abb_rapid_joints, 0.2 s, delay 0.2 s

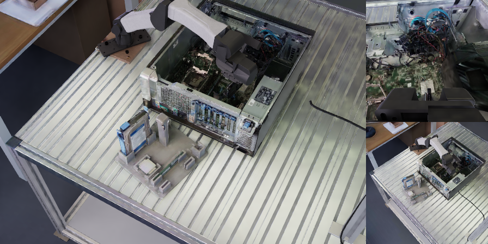R joints 21 144 138 -86 -42 -94, 420 244 86, -26 62 -74, 92 40 2, 12. Camera 1226 -387 1235, -52 27 -81, 47 88 0
MoveAbsJ [20.6,143.8,138.4,-86.4,-41.9,-94.2], vmax, fine, tool0;
g_MoveTo 12.3;

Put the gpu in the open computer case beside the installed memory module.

MoveAbsJ [20.5,143.5,133.7,-82.6,-41.7,-94.4], vmax, fine, tool0;
g_MoveTo 0.0;
